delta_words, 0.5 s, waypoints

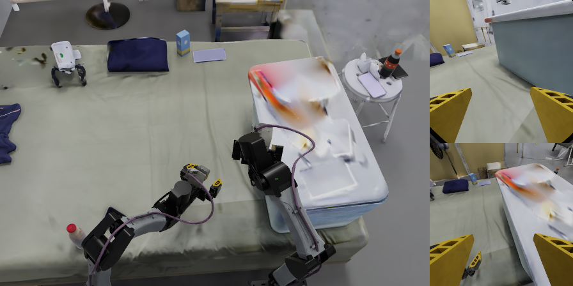R 170 931 613, 10 55 83, 99 0 -12, 93. L 16 1159 633, 54 19 82, 83 1 -56, 94. Camera 1354, 3 83 55, 100 -4 0

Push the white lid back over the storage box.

R right 6 up 5 near 8 cw 1 tipright 1 open 1 L near 1 cw 1 open 1
